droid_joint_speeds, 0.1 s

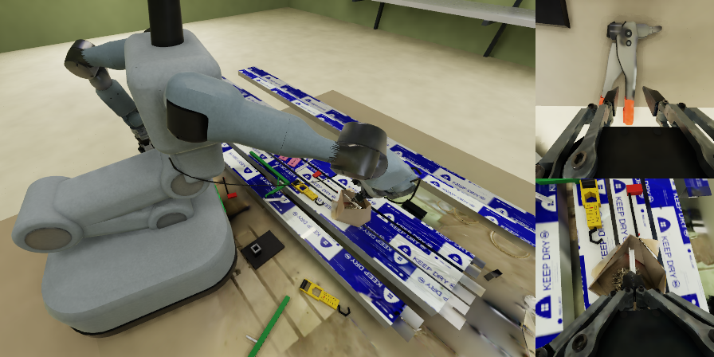R joints 11 60 -93 43 43 17 -50, 571 -207 161, 2 45 -89, 98 15 9, 0. L joints 139 -54 -50 -73 43 -21 17, -223 574 52, -1 2 -100, -97 -25 1, 43. Camera -43 -671 973, 29 64 -71, 91 -41 0

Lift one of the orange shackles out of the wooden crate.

[-0.05, 0.06, 0.01, -0.13, 0.02, 0.05, -0.01, 1.00, 0.18, 0.06, -0.26, -0.96, -0.20, 0.73, 0.66, 0.57]
